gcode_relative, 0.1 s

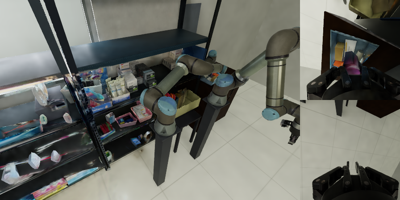R -523 -416 -46, -15 -26 -95, 21 -95 22, 24. L 379 -663 2, 20 -49 -85, 92 38 0, 46. Camera -482 711 785, 65 -42 -64, -54 -84 1

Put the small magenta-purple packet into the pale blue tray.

T1 G91 G1 X0.0 Y0.0 Z0.0 A0.0 B0.0 C0.0 S23.9
T2 G91 G1 X0.1 Y0.3 Z-0.9 A0.0 B0.0 C0.0 S5.9
